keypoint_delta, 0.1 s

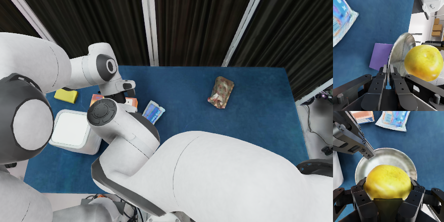R -139 736 154, 1 100 -1, 97 -1 -26, 67. L -166 771 221, 21 63 -75, 17 -78 -60, 4. Camera 867, 0 93 36, 100 0 0

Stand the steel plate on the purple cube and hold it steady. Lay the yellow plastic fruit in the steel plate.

R499510501538499490461500511 L500504501499503502500496497
